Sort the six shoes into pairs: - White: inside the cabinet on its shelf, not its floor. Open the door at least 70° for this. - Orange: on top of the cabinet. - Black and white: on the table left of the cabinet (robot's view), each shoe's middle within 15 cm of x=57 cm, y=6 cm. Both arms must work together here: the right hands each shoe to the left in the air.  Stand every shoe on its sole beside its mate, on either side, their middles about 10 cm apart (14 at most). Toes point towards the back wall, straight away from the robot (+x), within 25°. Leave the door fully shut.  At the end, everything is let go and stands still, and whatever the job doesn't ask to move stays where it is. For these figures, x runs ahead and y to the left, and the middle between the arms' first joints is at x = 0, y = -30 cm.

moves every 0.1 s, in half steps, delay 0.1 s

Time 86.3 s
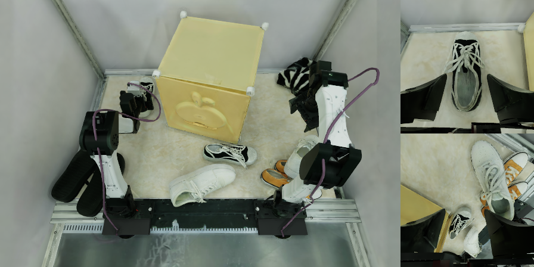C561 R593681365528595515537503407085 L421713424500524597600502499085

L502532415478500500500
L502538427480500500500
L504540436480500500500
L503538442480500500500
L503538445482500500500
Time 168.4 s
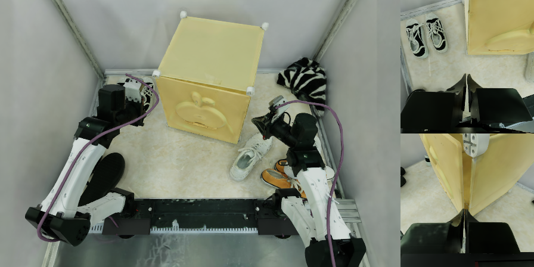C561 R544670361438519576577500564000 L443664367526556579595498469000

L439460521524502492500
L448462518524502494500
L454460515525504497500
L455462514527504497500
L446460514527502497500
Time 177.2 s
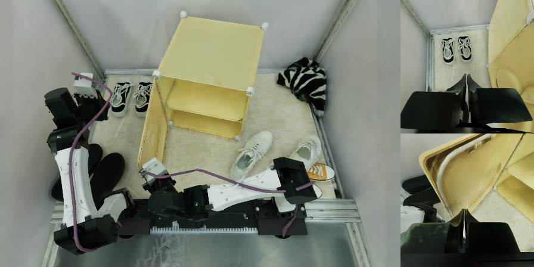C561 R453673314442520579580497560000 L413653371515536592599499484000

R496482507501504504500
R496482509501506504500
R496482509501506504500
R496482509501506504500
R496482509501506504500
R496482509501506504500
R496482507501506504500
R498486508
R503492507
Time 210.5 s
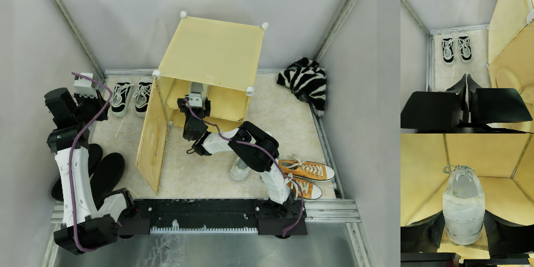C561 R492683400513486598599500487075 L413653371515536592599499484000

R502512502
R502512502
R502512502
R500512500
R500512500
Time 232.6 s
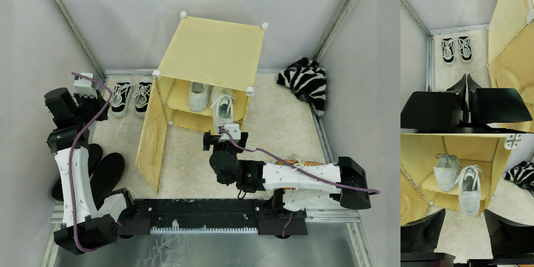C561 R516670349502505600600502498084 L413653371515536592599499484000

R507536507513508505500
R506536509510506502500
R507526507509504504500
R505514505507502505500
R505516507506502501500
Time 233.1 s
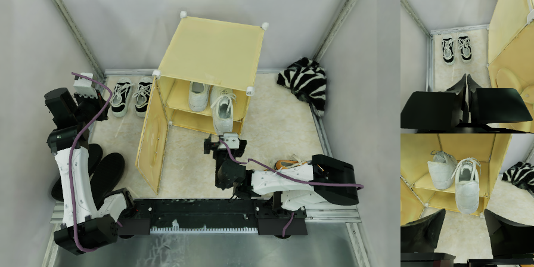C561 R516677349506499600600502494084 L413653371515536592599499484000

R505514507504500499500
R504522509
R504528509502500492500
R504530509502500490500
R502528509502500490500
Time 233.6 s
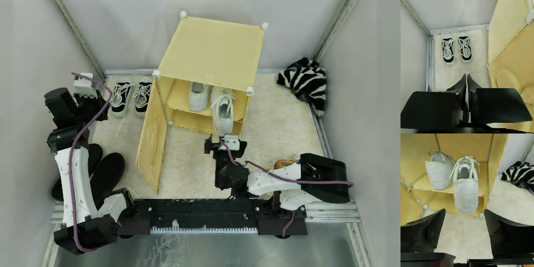C561 R517679350508497600600502492084 L413653371515536592599499484000

R501524506500498490500
R499516504499496494500
R500512502501496496500
R500510502
R499510504
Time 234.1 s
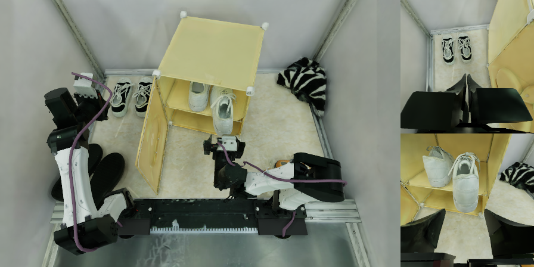C561 R517680350508497600600500492084 L413653371515536592599499484000

R499510504
R500510502
R497510504
R495506503
R495504503
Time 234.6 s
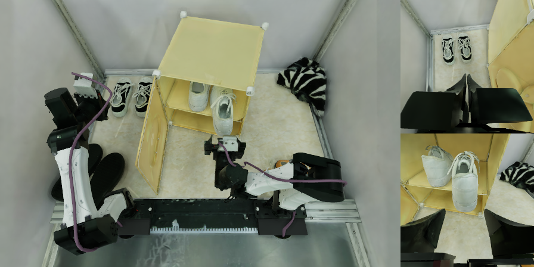C561 R517681350507497600600499493084 L413653371515536592599499484000

R496502501
hold
hold
hold
hold
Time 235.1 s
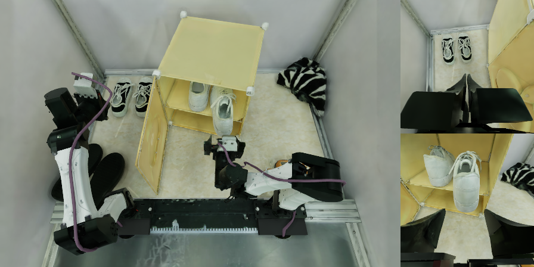C561 R517682351506497600600499494084 L413653371515536592599499484000

hold
R500504510502496498500
R500508522504492499500
R501512539506490499500
R499514549506488503500
R493510558503490505500
R488506561502490502500
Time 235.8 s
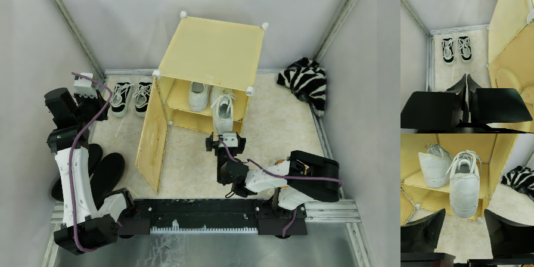C561 R519684358504494600600497496084 L413653371515536592599499484000

R487504557500492502500
R484498552500494502500
R480488541501494506500
R481484533502498509500
R486484522502498509485
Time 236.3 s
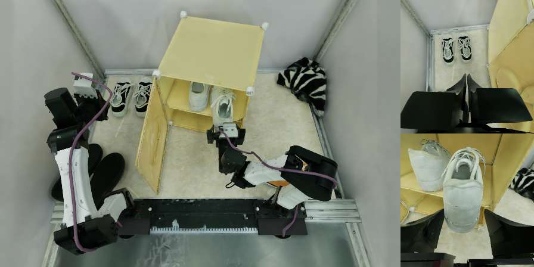C561 R519686367501495600600494499085 L413653371515536592599499484000

R491484517500502508485
R496482522500502508489
R500480531502506509500
R505474548506508509500
R505466560510508510500
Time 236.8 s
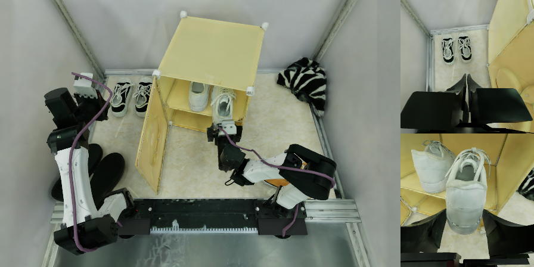C561 R518687371500495600600494500074 L413653371515536592599499484000

R505468570513510509506
R504468574515512509500
R502470572515512509500
R503468566515510507500
R502468551513508507500
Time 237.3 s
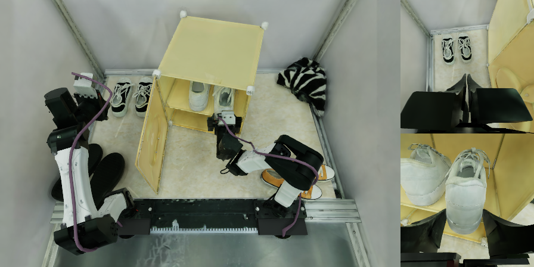C561 R519687383505491599600495494074 L413653371515536592599499484000

R502470543511506506500
R501472537509504506500
R499474535509504508500
R500474533509504508500
R498476530507504507500
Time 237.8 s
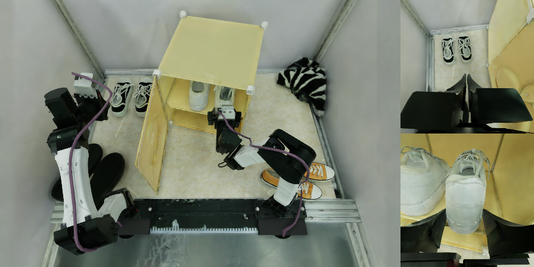C561 R520687388507489599600495493074 L413653371515536592599499484000

R498478530506502509500
R499480528506502509500
R500482522505504507500
R501484516503504507500
R502484513503504507500
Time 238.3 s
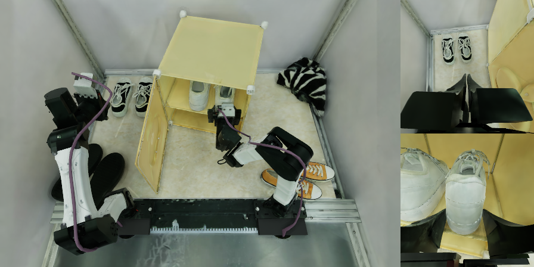C561 R520687390507488599600495492074 L413653371515536592599499484000

R500484512503504507500
R500484512503504507500
R500484512503504507500
R502484513503504507500
R500484510503504507500
R500484508503504505500
R501486504503502505500
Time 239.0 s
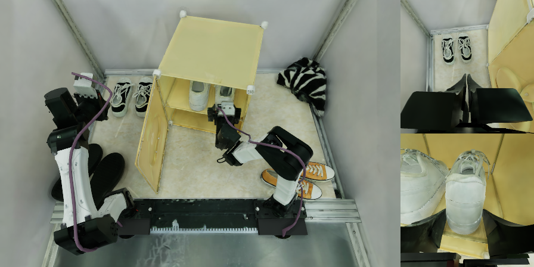C561 R520687392508489599600496491074 L413653371515536592599499484000

R500488500503502505500
R500488498503500505500
R500488498503500505500
R500490500
R498490498
R498490498
R500490500
R498490500
R498490500
R500490498
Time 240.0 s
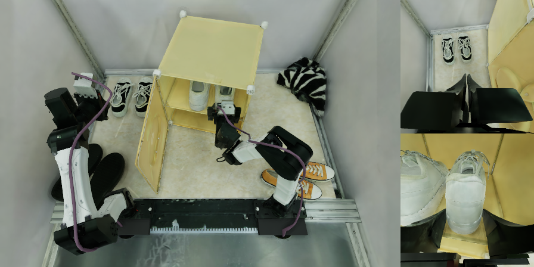C561 R520686392509489599600497491074 L413653371515536592599499484000

R498492498
R500492498
R500492498
R500492500
R500492498
R500494498
R500494498
R500494498
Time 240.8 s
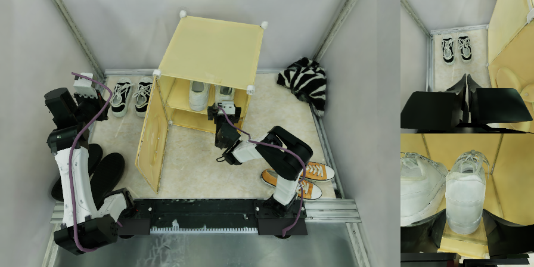C561 R520686392509488599600498491074 L413653371515536592599499484000

hold
hold
hold
hold
hold
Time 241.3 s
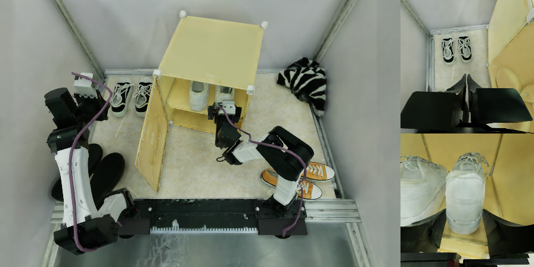C561 R520685392509488599600498491074 L413653371515536592599499484000

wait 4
R501500494500502498514 L516500501502514498500
R503498486500504500511 L532502502502526498500
R504500468498504500510 L550502504503542496500
R502512449493506495500 L560504504505552495500
R496530426486504489500 L560504504505556495500
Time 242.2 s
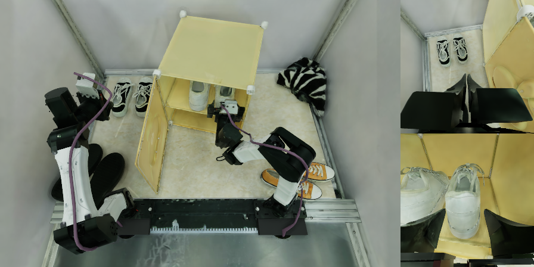C561 R520679389511483598599506490084 L418654371528535589596497472000

R499552410477504483500 L559500499507556495500
R504560417474506479500 L551496498507550495500
R506560416472506478500 L551496498509550496500
R506562418470506476500 L552492496511550496500
R505568423470504474500 L546490495511544496500
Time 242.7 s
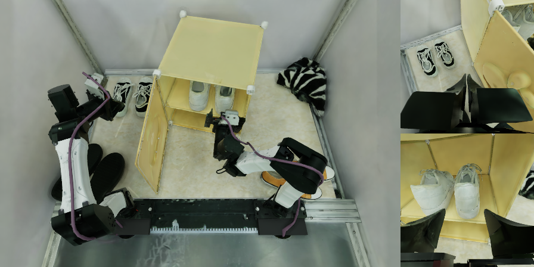C561 R518677374511488599599510490084 L426656372552533579584494447000

R501562441476502475500 L552490494513550494500
R502562458479502473500 L556490493514554492500
R503564472481500472500 L548490493514546492500
R506562481483500470500 L546494493512544492500
R508560489485500473500 L547492491514542492500
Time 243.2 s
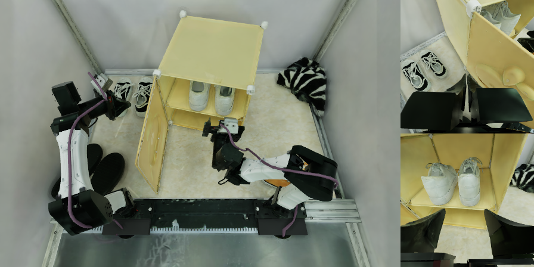C561 R516676366510492599599511491084 L432657373569527567570495429000

R508560491487500473500 L549494491512542492500
R506560491487500473500 L540494492510534492500
R506560491487500473500 L536492491510530492500
R505552493489500475500 L534490490510528492500
R501542496490500480500 L534494492510528492500
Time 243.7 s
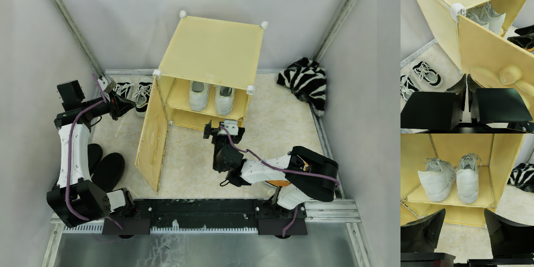C561 R517680365510495599599505491084 L437658373580522556558496419000

R500530500493500484500 L532496494507526493500
R498516500496500491500 L523496496507520495500
R500506500 L517494495505516497500
L515492495505512497500
L516490493503510496500
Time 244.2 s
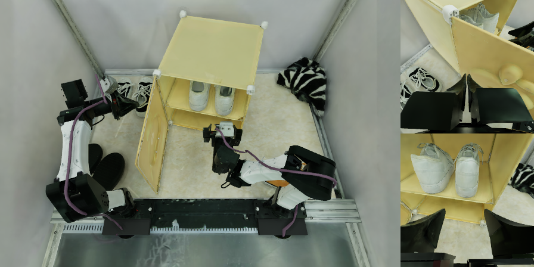C561 R517684365509498600600497491084 L438660375583520551553498415000

L516490491501510494500
L516490491501510494500
L514490491501510494500
L512492492501508496500
L509494494500506498500
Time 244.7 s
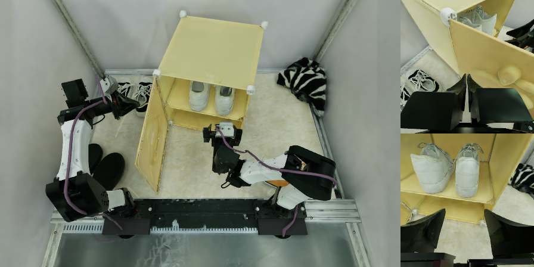C561 R517684365509498600600497491084 L440659374585518549550498413000

L505496497
hold
hold
L498504500
hold
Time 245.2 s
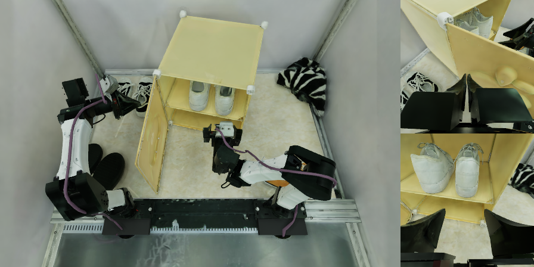C561 R517684365509498600600497491084 L441658373586518547548498412000

hold
hold
hold
R510474502498500491500
R520448504495500483500 L500498502
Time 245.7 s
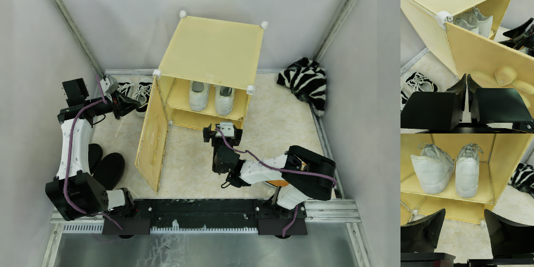C561 R517684365509498600600497491084 L441658373586518547548498412000

R530422504494500480500 L504498503502496500500
R532402504493498482500 L509498504
R533400509494500480500 L515498505502494502500
R523438509492498480500 L514502501502494502500
R521446506490496480500 L519506498500492502500
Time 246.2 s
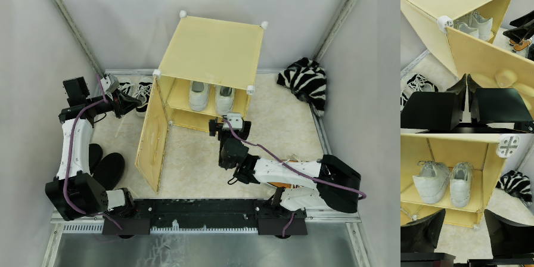C561 R524667364511499599599494489084 L443657374587517547548499412000

R524444505490496480500 L525506499500492502500
R530420504491496486500 L533508498500490502500
R526424503495496493500 L526506501500490502500
R533428500493494495500 L522506502500486502500
R536436501489494492500 L521504506500484500500
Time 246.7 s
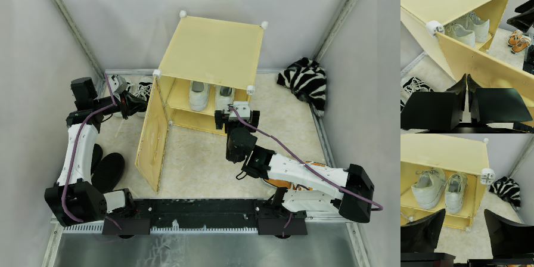C561 R529656364510501599599490490084 L448657373587517547548499412000

R545426501487494491500 L528506503500482500500
R537434499491494494500 L522506504500484500500
R543442498489494496500 L521502506500478500500
R549450497485496495500 L520502510500474500500
R559440499484496499500 L526506511498470500500
